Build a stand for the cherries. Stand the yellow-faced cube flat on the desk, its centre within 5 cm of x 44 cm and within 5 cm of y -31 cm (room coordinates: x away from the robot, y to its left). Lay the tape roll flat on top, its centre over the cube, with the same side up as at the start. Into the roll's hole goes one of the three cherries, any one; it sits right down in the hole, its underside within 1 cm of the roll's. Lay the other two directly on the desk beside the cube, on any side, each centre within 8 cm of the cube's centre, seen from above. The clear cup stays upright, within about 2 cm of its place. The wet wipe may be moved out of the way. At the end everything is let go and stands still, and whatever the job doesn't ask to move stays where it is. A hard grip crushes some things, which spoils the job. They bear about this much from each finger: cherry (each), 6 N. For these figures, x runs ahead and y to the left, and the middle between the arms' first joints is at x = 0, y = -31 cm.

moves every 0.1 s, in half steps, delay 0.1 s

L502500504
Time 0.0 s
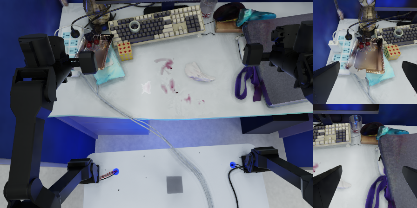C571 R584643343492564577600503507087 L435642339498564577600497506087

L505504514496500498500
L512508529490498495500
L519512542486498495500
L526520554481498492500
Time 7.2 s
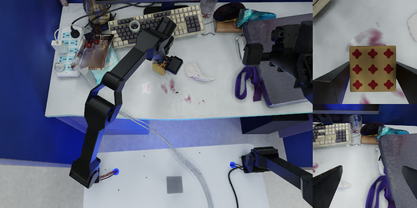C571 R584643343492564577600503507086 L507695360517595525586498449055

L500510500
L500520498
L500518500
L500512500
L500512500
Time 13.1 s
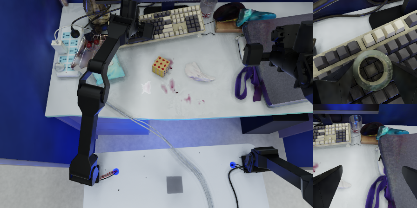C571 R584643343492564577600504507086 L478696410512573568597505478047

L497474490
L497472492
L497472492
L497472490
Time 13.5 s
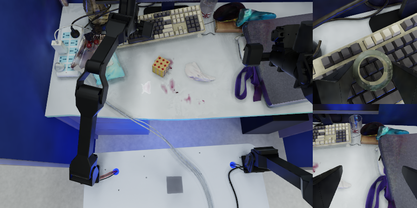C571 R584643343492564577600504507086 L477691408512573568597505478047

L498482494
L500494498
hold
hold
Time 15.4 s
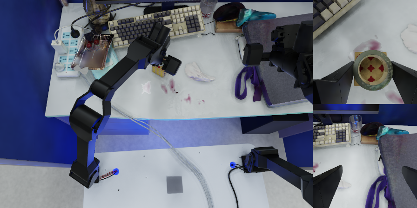C571 R584643343492564577600504507086 L507689361526587541586498449047

L500516500
L502516500
L502516500
L500516500
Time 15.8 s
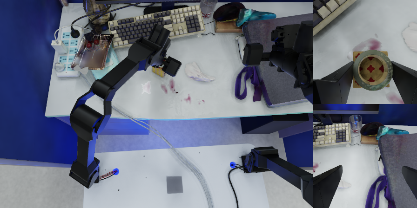C571 R584643343492564577600504507086 L508692361526587541586498449047

L500514500
L500512498
L500506498500500500515
L498502500500500500515
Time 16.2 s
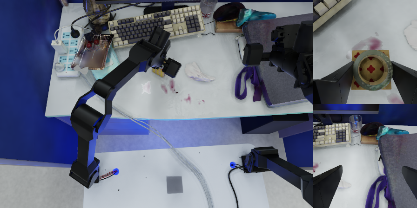C571 R584643343492564577600504507086 L508694361526587541586498449050

L498502500500500500508
hold
hold
hold
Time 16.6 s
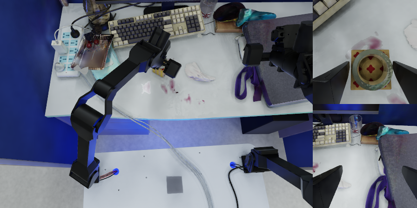C571 R584643343492564577600504507086 L508695361527587541586498449060

hold
L500490500
L500476500
L500468502
L500468502
L500470500500500500471
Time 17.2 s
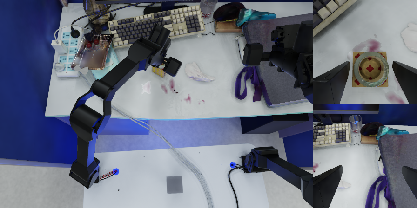C571 R584643343492564577600504507086 L508690361527587541586498449060

L500470500500500500471
L500482500500500500484
L500494500500500500505
hold
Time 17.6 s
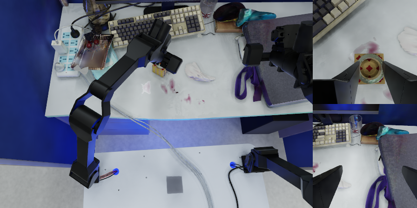C571 R584643343492564577600504507086 L508686361527587541586498449031

hold
hold
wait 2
L487500511500492500500
L447500534498472500500
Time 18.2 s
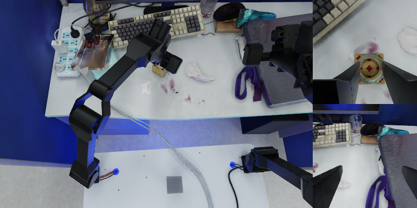C571 R584643343492564577600504507086 L508686361527587541586498449029

L395504560494448502500
L346506576494426502500
L313506578494412502500
L296506566496406500500
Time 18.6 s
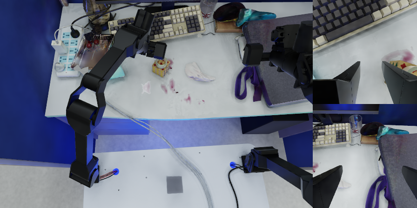C571 R584643343492564577600504507086 L485687374508589545599498486029

L296504548500408502500
L313502529502418502500
L352498514502436502500
L407498505502460502500
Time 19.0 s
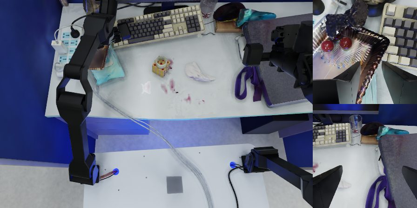C571 R584643343492564577600504507086 L446688384480589541589499545029

L464500501500484502500
L496500500
hold
hold
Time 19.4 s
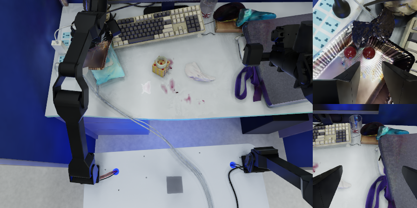C571 R584643343492564577600504507086 L438688384474588539583500556029

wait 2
L496506504
L491514509
L491518511
L491518511
L491518511
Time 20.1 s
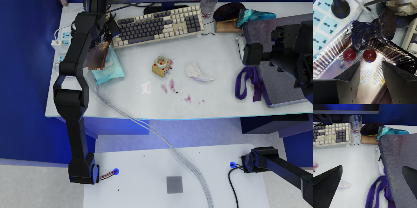C571 R584643343492564577600504507086 L436690386474589539583500556029

L493520511
L495520512
L495518510
L493516509
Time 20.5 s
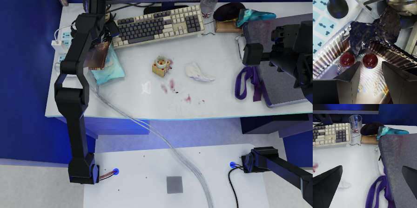C571 R584643343492564577600504507086 L435694388474589539583500556029

L495516508
L498512506
L498506504
L500502502502500500493
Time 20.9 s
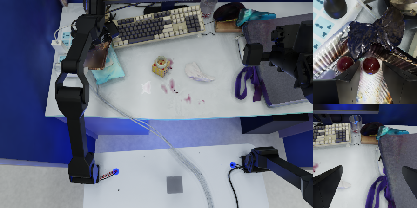C571 R584643343492564577600504507086 L434697389474589539583500556029

L498502500500500500493
hold
hold
hold
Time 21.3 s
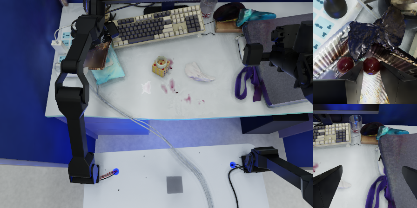C571 R584643343492564577600504507086 L434697389474588539583500556022

hold
L502492496
L505484492
L507480491
L509478491
L507476492
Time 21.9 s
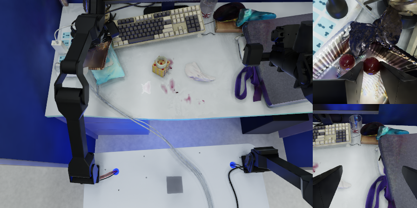C571 R584643343492564577600504507086 L435694388474589539583500555022

L506476494
L506476496
L504476498
L504476500
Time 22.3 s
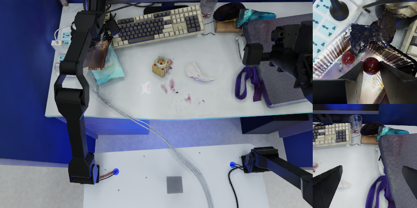C571 R584643343492564577600504507086 L436689387474588539583500555022

L506476500
L504486498
L502496500
hold
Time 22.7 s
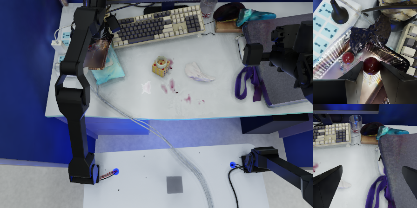C571 R584643343492564577600504507086 L437686387474588539583500555022

hold
hold
hold
L516502497498506500500
L563500493494526500500
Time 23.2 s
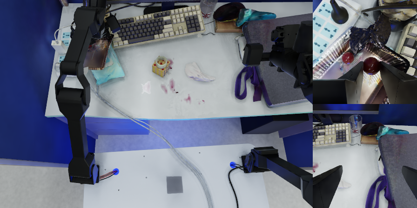C571 R584643343492564577600504507086 L438686387474588539583500555022

L624502486488552497500
L675502470484574497500
L701500450484588499500
L708498430484594499500
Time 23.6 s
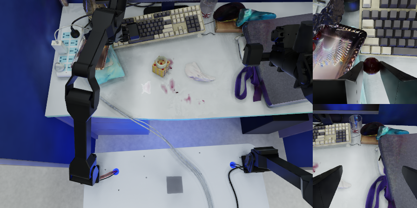C571 R584643343492564577600504507086 L464686382491592538598502520022

L695496417486592499500
L669494413490584499500
L628494424494566498500
L578496448496540498500
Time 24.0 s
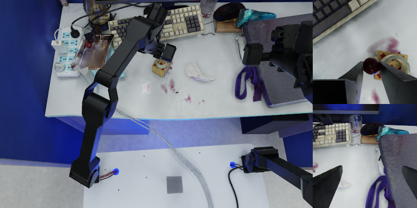C571 R584643343492564577600504507086 L501685365513595528592499460022

L530498478498516500500
L504500496
hold
hold
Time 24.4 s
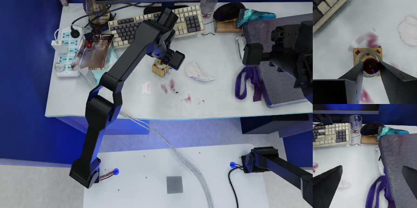C571 R584643343492564577600504507086 L508685360517595525586498449022

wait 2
L500508500
L500516498
L498518498
L500514498
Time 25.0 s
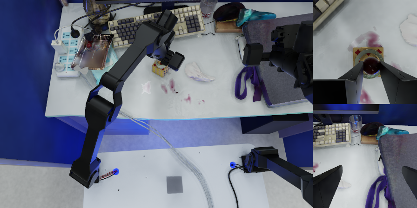C571 R584643343492564577600504507086 L508687360517595525586498449022

L500512500
L500508500
L500504500
L500504500
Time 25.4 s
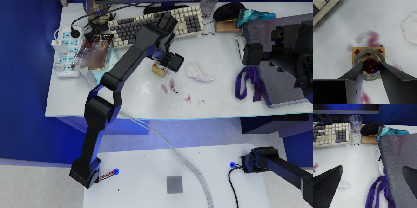C571 R584643343492564577600504507086 L508689360517595525586498449022

L500502498500500500509
L500502498500500500509
hold
hold
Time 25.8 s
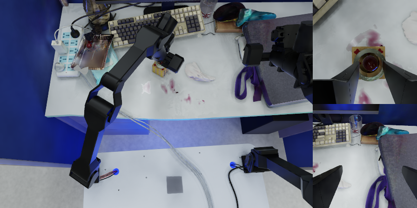C571 R584643343492564577600504507086 L508690360517595525586498449031

hold
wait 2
L500488502
L500478502
L500472500
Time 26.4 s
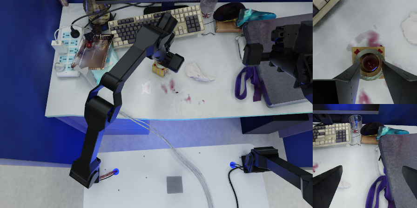C571 R584643343492564577600504507086 L508688360517595525586498449030

L500474500
L500486500
hold
hold
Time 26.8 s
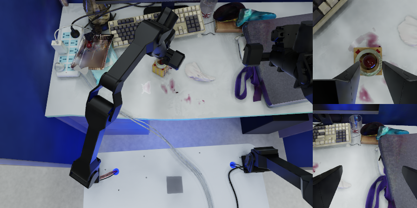C571 R584643343492564577600504507086 L508684360517595525586498449030

hold
L481502511500492500500
L429504540500470500500
L356508571502442500500
L295508586506418498500
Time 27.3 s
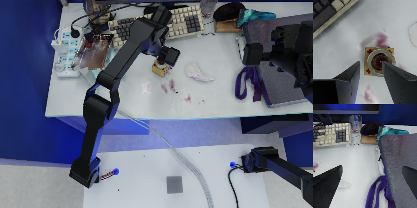C571 R584643343492564577600504507086 L499685365513595527592499461030

L255510577508406501500
L243508554510404501500
L259506525510412501500
L305506505508428499500
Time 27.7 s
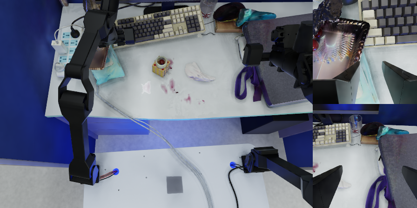C571 R584643343492564577600504507086 L450687380491593535597500523030

L380502497506454500500
L454502496502482500500
L494500500
hold
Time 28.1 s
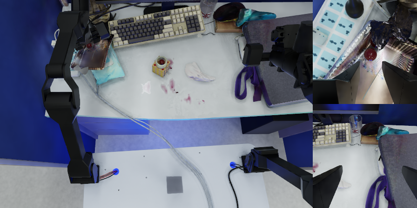C571 R584643343492564577600504507086 L428687380481592534587500549030

hold
hold
hold
L500508504
L495516508
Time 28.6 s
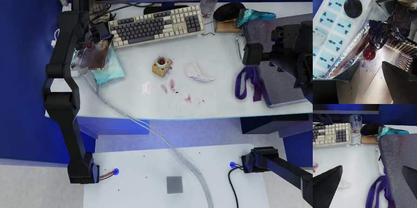C571 R584643343492564577600504507086 L429687380482592534587499549030

L493522508
L493526508
L493522509
L495522510
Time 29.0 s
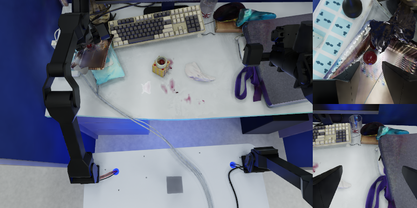C571 R584643343492564577600504507086 L428691382482592534587499548030

L495522510
L495524508
L496522506
L498518506
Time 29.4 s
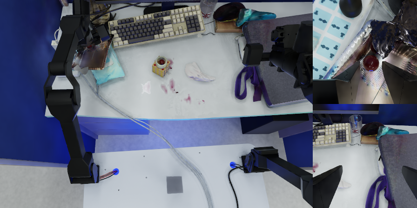C571 R584643343492564577600504507086 L427695383482592534587499548030

L500512504
L498508504
L500504502500500500492
L500504500500500500492
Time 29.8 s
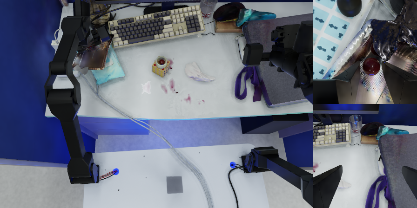C571 R584643343492564577600504507086 L426697384482592534587499548027

hold
hold
hold
hold
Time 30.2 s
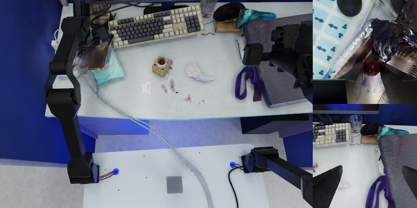C571 R584643343492564577600504507086 L426698384482592534587499549022

L502492496
L505480492
L505476490
L505476492
L506474494
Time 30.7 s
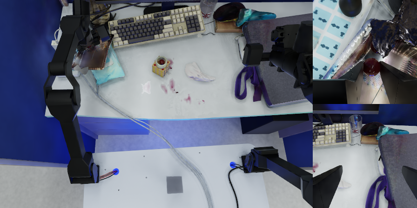C571 R584643343492564577600504507086 L427694383482592534588499548022

L506474494
L506472498
L506474498
L506474500
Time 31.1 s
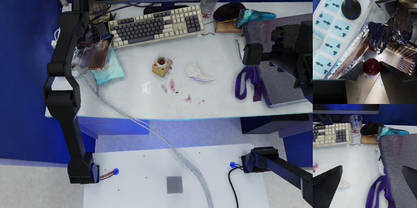C571 R584643343492564577600504507086 L428689382482592534588499548022

L506476500
L506474500
L508476501
L508476501
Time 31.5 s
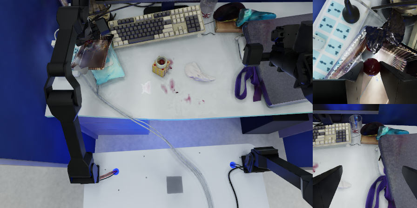C571 R584643343492564577600504507086 L430684382482592535588499548022

L504476500
L502486500
L500496500
hold
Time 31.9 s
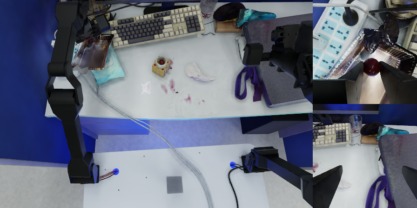C571 R584643343492564577600504507086 L430680383482592535588499548022

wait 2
L510502499498502500500
L532506499498510500500
L565514495500524500500
L595522487500536500500
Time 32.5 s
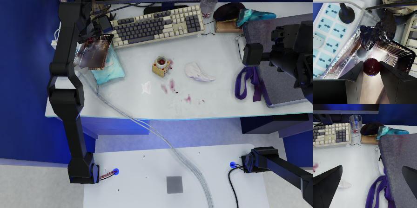C571 R584643343492564577600504507086 L434681382483592534590500544022

L618526477498544500500
L633532464498550500500
L640534451500554498500
L641538437500558498500
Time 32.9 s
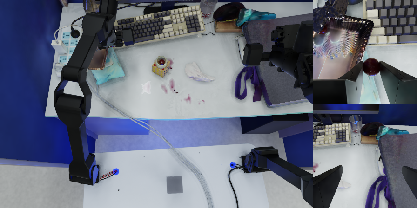C571 R584643343492564577600504507086 L459687376495593537599499514022

L637540423500558500500
L625540412500556500500
L610538408500554500500
L589534413502548500500
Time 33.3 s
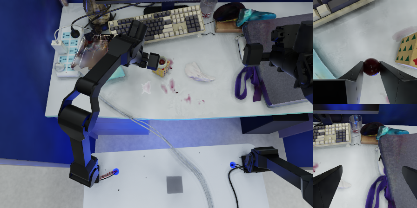C571 R584643343492564577600504507086 L485694359511593536597499475022

L568530423502540500500
L551522440502530498500
L527512464500518500500
L511504485500508500500
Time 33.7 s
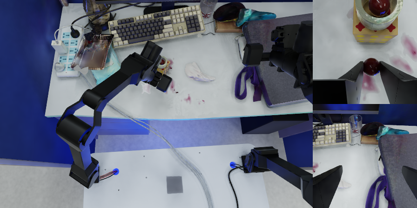C571 R584643343492564577600504507086 L498700345520592533587498451022

hold
hold
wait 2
L502508504
L504518506
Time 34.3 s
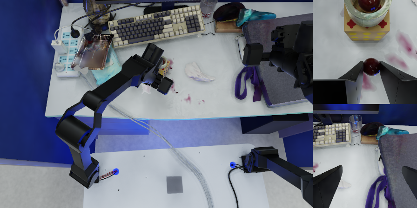C571 R584643343492564577600504507086 L499700344521592532586498450022

L505522508
L505524510
L505522510
L505522510
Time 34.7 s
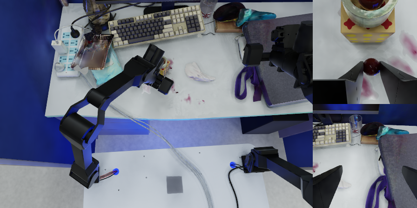C571 R584643343492564577600504507086 L500704345521592532586498450022

L505518508
L506516506
L504508506
L502506504
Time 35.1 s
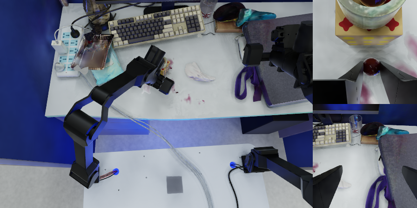C571 R584643343492564577600504507086 L501708347521592532586498450022

L502502502500500500509
L502502502500500500509
hold
hold
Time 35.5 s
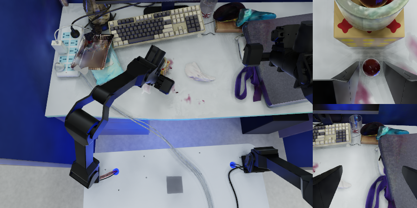C571 R584643343492564577600504507086 L501708347521592532586498450031

hold
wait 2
L500488498
L498478498
L498472496
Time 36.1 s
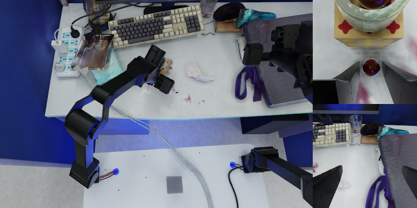C571 R584643343492564577600504507086 L501707347521592532586498450030

L498472498
L496472498
L496472498
L498472498
